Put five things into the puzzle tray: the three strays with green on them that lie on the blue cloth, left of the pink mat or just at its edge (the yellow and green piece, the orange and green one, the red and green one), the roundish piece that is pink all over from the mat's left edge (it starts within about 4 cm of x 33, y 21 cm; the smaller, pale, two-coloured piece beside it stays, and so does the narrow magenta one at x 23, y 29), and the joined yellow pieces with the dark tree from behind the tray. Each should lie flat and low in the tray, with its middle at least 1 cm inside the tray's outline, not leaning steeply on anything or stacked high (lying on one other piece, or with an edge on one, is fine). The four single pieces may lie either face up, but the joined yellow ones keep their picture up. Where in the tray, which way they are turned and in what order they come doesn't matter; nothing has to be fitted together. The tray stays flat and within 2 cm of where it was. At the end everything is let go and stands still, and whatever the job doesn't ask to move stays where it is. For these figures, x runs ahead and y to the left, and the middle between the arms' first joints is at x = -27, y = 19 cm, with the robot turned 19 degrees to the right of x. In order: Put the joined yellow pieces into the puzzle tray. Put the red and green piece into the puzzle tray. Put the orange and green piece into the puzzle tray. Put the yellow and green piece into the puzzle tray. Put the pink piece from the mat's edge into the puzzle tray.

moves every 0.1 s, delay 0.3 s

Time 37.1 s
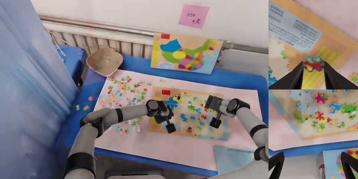C561 R616737359518590539409500542089e600640271 L544765350501600499408500462031e464685314

hold
hold
L500506500
L500512500
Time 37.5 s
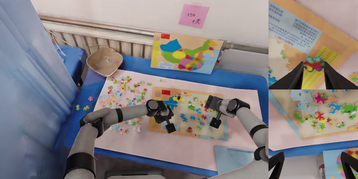C561 R616737359518590539409500542089e600640271 L543765350501600499407500462031e464685314

L502510499
L505509497
L505509498
L504509498
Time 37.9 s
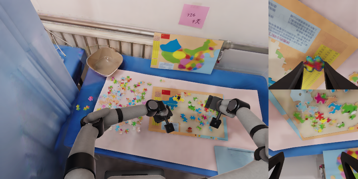C561 R616737359518590539409500542089e600640271 L542767351499600500407499462031e465685314

L503507498
L504503498500500498519
L504501498500500498519
L504501498500500499512
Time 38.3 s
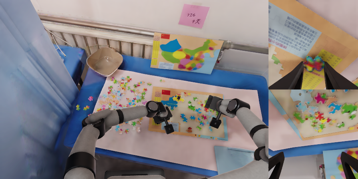C561 R616737359518590539409500542089e600640271 L542771351499600500407499462031e465687314

L504501498
L504500498
L503500499
hold
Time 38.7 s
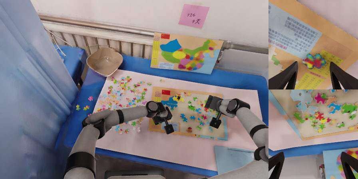C561 R616737359518590539409500542089e600640271 L542771351499600500407499462050e466687314

L501498500
L501495500
L499484501
L496474502
L489469506
L484470508
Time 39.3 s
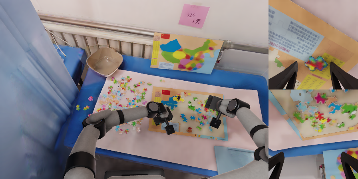C561 R616737359518590539409500542089e600640271 L544770349500600500407500463050e465687314

L487483506
L493493505
L497498502
L498499501
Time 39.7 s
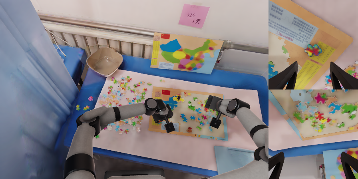C561 R616737359518590539409500542089e600640271 L542760350501600500407501464050e461682314

L498499501
L498498501
L498498501
L499499501
hold
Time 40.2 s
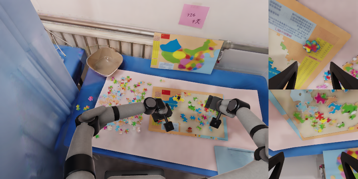C561 R616737359518590539409500542089e600640271 L541759350500600500407500463050e460681314

hold
L495500504500498499500e495501499
L481502514498494498500e485505498
L460507526497487496500e471510495
L436514534495482496500e458514490
L414521537495478496500e449517484
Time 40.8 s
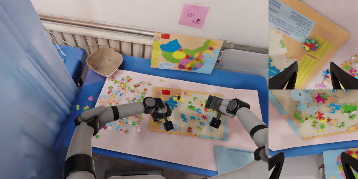C561 R616737359518590539409500542089e600640271 L538757353502600500409502460050e456682313

L397522537496475497500e445516478
L382523530497475499500e444513472
L373521520498475501500e446509467
L372517510500477504500e450503465
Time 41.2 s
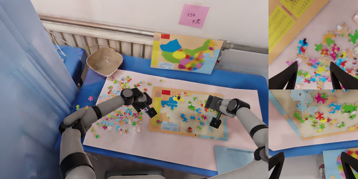C561 R616737359518590539409500542089e600640271 L506762369508600497426504433050e440686307

L381512500500481505500e458499466
L398507494501485506500e467496470
L423503491501489505500e476495477
L455503492500495503500e486497486
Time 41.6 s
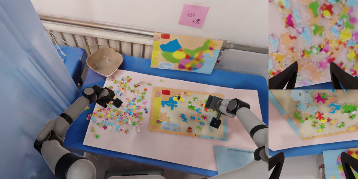C561 R616737359518590539409500542089e600640271 L454766375505600499453501412050e421687295

L487503496e495500494
L502504498
L503504498
L503504498
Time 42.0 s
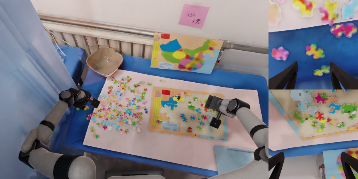C561 R616737359518590539409500542089e600640271 L432766373499600500463499407050e413686288

L503503498
L502503499
L502501500
hold
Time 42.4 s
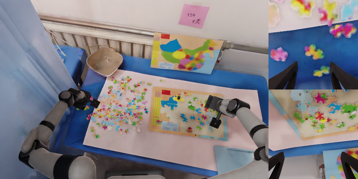C561 R616737359518590539409500542089e600640271 L432766372499600499463499407050e413686288

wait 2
L501502499
L501504499
L501505498
L501505498
L500505498
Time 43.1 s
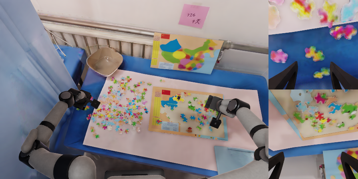C561 R616737359518590539409500542089e600640271 L432767372500600500462500407050e413686288

L500505497
L500506497
L499506497
L499506498
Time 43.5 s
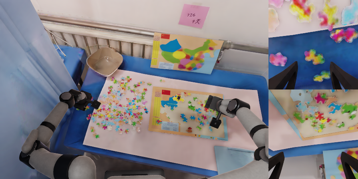C561 R616737359518590539409500542089e600640271 L433768372501600500462500407050e413687288

L499506498
L499506498
L498506498
L498506499
